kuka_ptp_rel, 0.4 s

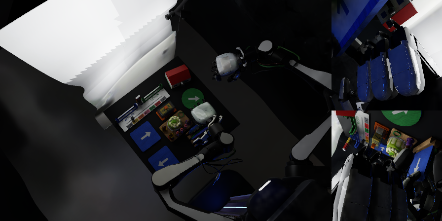R joints -16 -39 80 -97 55 27, 408 -291 161, -42 44 -79, -72 -69 -1, 25, tips 40 97 67, 43 46 72, 23 74 5, 38 72 -9, 49 71 -26. L joints 14 -101 46 83 83 -36, 333 -116 125, -7 -60 -80, 99 -11 -1, 6, tips 35 -88 71, 34 -55 72, 17 -76 7, 31 -76 -4, 42 -79 -24. Camera 215 248 1392, 21 -19 -96, -68 -74 0

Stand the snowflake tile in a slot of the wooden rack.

R: GRIP(30.2)
L: PTP_REL {A1 0.70, A2 -0.96, A3 1.47, A4 0.06, A5 -0.09, A6 0.14}
L: GRIP(0.0)
